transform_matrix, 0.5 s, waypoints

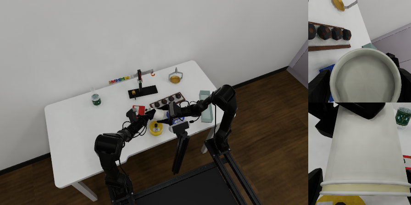R 261 -41 145, 42 85 -31, 91 -41 10, 74. L 279 9 182, 50 -82 -26, -31 -45 84, 59. Camera -316 243 1181, 53 -23 -81, -40 -92 0
right matrix: 0.037 0.908 0.418 0.261 0.323 -0.407 0.855 -0.041 0.946 0.103 -0.308 0.145; gripper: 0.074
left matrix: 0.807 -0.305 0.505 0.279 0.345 -0.449 -0.824 0.009 0.478 0.840 -0.258 0.182; gripper: 0.059

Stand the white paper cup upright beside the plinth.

right matrix: 0.028 0.908 0.417 0.261 0.317 -0.404 0.858 -0.041 0.948 0.108 -0.300 0.146; gripper: 0.070
left matrix: 0.808 -0.306 0.504 0.279 0.344 -0.449 -0.825 0.009 0.478 0.839 -0.258 0.182; gripper: 0.082
